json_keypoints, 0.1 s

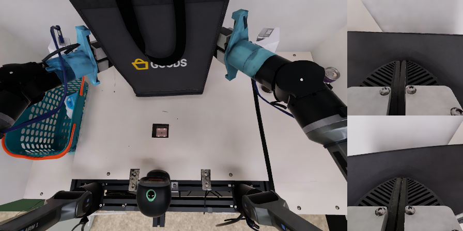R 457 -128 267, 81 45 -39, -32 -21 -92, 0. L 448 152 230, 72 -55 -43, 31 -29 90, 0. Camera 140 -26 583, 28 1 -96, 1 -100 -1
{"right": {"points": [360.1, -181.4, 313.3, 460.3, -125.8, 276.2, 453.9, -130.1, 257.8]}, "left": {"points": [361.0, 217.7, 281.0, 450.8, 149.3, 239.0, 444.5, 155.0, 220.9]}}

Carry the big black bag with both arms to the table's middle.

{"right": {"points": [348.7, -157.6, 296.7, 441.5, -91.9, 257.1, 435.0, -96.6, 238.8]}, "left": {"points": [350.1, 193.2, 271.2, 430.7, 112.6, 232.4, 424.9, 118.1, 214.1]}}
